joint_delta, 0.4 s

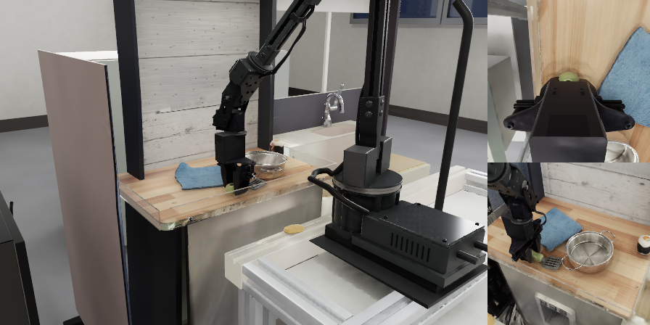R joints 19 4 45 2 39 -78, 221 73 16, -1 0 -100, 100 7 -1, 23. Camera -350 467 290, 77 -55 -32, -58 -81 0

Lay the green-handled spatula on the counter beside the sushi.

R491476348494679496477
